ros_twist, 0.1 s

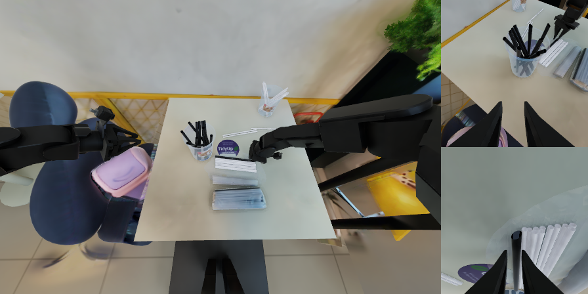R 517 -142 25, 4 25 -97, -99 12 -1, 16. L 467 292 264, 47 -62 -63, -79 -61 0, 26. Base. Camera 219 25 654, 50 -2 -87, 0 -100 3

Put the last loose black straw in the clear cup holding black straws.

right_twist: {linear: {x: 0.024, y: 0.001, z: -0.009}, angular: {x: 0.01, y: -0.03, z: 0.00}}
right_gripper: {position: 0.016}
left_twist: {linear: {x: 0.000, y: 0.000, z: 0.000}, angular: {x: 0.00, y: 0.00, z: 0.00}}
left_gripper: {position: 0.026}
cmd_vel: {linear: {x: 0.000, y: 0.000}, angular: {z: 0.00}}
